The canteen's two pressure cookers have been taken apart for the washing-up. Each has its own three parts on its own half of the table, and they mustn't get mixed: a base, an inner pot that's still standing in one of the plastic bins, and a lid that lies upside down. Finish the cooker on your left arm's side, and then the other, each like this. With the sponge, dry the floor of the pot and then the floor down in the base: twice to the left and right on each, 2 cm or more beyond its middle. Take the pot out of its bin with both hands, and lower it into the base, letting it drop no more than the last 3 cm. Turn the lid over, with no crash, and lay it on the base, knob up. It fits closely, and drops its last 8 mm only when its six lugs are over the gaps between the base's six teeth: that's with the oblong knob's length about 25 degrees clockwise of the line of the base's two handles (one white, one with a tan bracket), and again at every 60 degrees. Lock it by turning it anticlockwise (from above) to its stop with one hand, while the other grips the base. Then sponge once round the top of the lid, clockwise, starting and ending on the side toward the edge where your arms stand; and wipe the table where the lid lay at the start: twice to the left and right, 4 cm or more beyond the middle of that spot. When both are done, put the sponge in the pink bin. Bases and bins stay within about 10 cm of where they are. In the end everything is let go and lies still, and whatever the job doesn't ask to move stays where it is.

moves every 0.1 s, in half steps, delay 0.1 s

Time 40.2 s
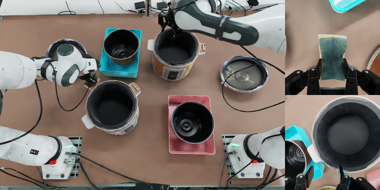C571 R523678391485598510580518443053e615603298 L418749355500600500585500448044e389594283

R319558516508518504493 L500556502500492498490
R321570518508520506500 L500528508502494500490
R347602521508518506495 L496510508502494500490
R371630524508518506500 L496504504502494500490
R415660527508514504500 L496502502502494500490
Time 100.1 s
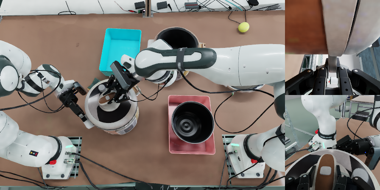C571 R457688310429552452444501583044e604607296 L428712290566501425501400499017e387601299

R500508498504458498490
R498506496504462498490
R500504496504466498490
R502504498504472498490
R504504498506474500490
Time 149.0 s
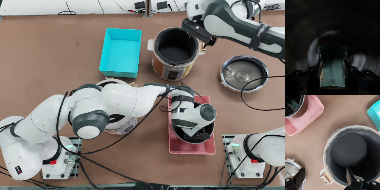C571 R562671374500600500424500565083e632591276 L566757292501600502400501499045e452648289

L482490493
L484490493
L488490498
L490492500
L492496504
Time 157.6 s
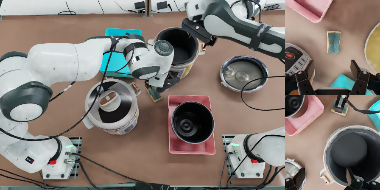C571 R562671374500600500424500565083e632591276 L517713343498600503415500448075e414607294

L423356518492504496500
R467536477500476500500 L387388526492504496500
R433574452500454500500 L359414530494504496500
R402606429500436500500 L343434529496504496500
R385624414500428500500 L335444527496504496500
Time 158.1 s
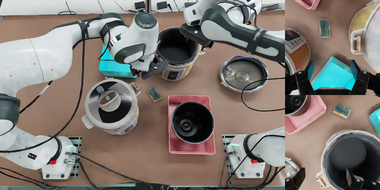C571 R556677369500600500414499550083e631591276 L496692350498600501415498448075e402596281

R381630414498426498500 L333444527498504496505
R380632420498424498500 L335442527498504494505
R382632428498424498500 L337438529498504492506
R382632434500424498500 L341436529498504492500
R390640442502424496500 L345436529498504492500
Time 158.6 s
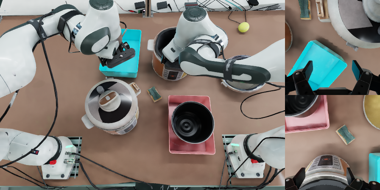C571 R536700352499600499400499504083e625593279 L461683358496600500415497448081e392591265

R394648447502426496500 L349438529498504492500
R411664459500432498500 L353438531498504490500
R427676470500438498500 L355440533500506490500
R450672486500448498500 L407454523500506490500
R466664495500458498500 L460470511500506490500
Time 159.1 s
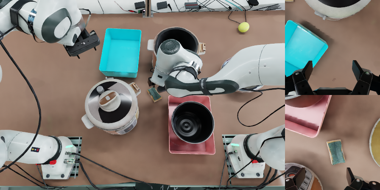C571 R523728343499600500407500463083e614599291 L429673364496600500415496447081e386590254

R476626499500470498500 L504484502500506490500
R480596503500478498500 L522492501498508492500
R482556505500486498500 L524492501498508492500
R480528507502490500500 L526490503498508490500
R480512509502494500500 L522490503500506492500
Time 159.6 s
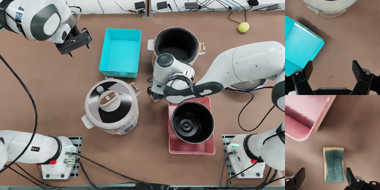C571 R522745341500600498413499451083e608606300 L427672364497600500415498448081e386590252

R480508509 L516490507500504494500
R482510509 L510492508
R484510507 L506494508
R484512505 L502498506
R488512502 L502500504
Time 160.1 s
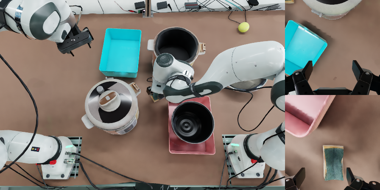C571 R521745343499600500414499450083e608607300 L429670364500600500414500450081e385590252

R490510500 L500502504
R496506500 L500502504
L500502504
R504496500 L502502502
R506494498 L502504502
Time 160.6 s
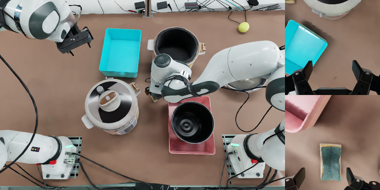C571 R519747343499600499414499449083e606609302 L429670364500600500414500449081e385590252

R506494498 L502504502
R504496498 L502504502
R504496498 L502504502
R504494498 L502502502
R504494498
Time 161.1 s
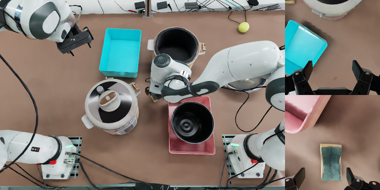C571 R519747343500600499414499450083e606609302 L429671364500600500414500450081e385590253

R504494500
R504494500
R504494500
R504496500
R504496498
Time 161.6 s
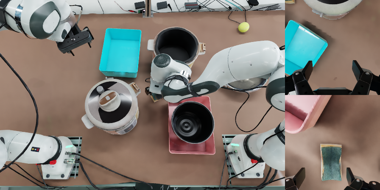C571 R519746343500600499414500450083e606608302 L429671365500600500414500450081e385590253

R504498498
R504500498
R504502496
R504502496
R502502496
hold
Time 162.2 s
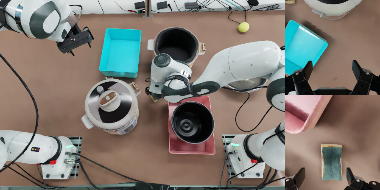C571 R520746343500600499414500450083e606608301 L429671365500600500414500450081e385590253

hold
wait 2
R490530502502498500500
R482562503502496500500
R480574503
R480582503
